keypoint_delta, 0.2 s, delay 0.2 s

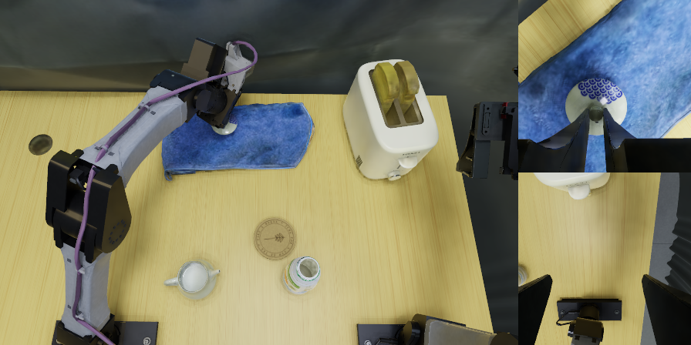R 354 498 216, 0 88 47, 100 1 -2, 87. L -84 739 439, 31 85 43, 81 0 -59, 13. Camera 818, 0 93 37, 100 0 0

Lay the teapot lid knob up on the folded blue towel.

R500500500 L499504503491499507512499492
